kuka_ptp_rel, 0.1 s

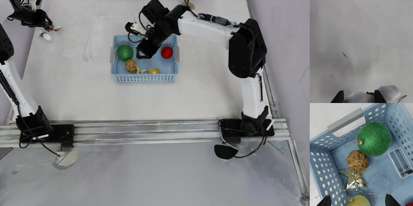R joints 47 121 102 -44 -17 -10, 311 14 135, 7 52 -85, 89 -42 -18, 66. L joints 13 126 99 -38 20 15, 516 463 84, 45 -24 -86, -17 -97 18, 38. Camera -222 -19 876, 38 -1 -93, -3 -100 0

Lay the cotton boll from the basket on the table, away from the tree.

R: PTP_REL {A1 0.96, A2 1.86, A3 0.52, A4 1.71, A5 0.96, A6 3.11}
R: GRIP(64.9)
L: PTP_REL {A1 0.00, A2 0.43, A3 -0.75, A4 1.36, A5 -0.01, A6 0.00}
L: GRIP(30.5)
